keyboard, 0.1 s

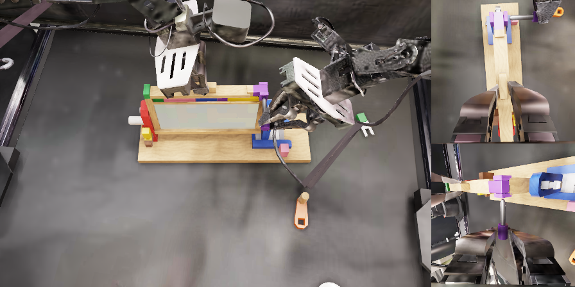R 78 525 285, -70 71 1, 71 70 -4, 13. L -26 510 346, 31 95 -4, -7 -2 -100, 10. Camera 699, -1 90 43, 100 1 0

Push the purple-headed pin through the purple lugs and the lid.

R> f1 w2 x13 L> x10
